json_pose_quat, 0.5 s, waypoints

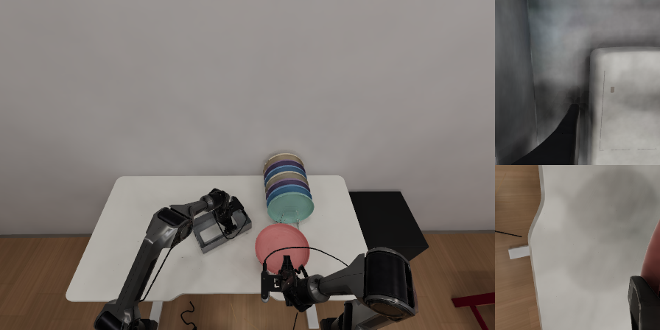R 160 -155 140, 46 0 -89, 89 0 46, 4. L 406 66 22, -1 -3 -100, -84 -55 2, 80. Camera -96 -31 1005, 66 0 -75, -1 -100 0
{"right": {"position": [0.160, -0.155, 0.140], "rotation": [0.168, 0.687, 0.688, 0.165], "gripper": 0.004}, "left": {"position": [0.406, 0.066, 0.022], "rotation": [0.016, 0.879, -0.477, 0.003], "gripper": 0.080}}

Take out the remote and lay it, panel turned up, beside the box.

{"right": {"position": [0.160, -0.156, 0.140], "rotation": [0.169, 0.687, 0.687, 0.165], "gripper": 0.000}, "left": {"position": [0.409, 0.068, 0.021], "rotation": [0.015, 0.877, -0.481, 0.007]}}
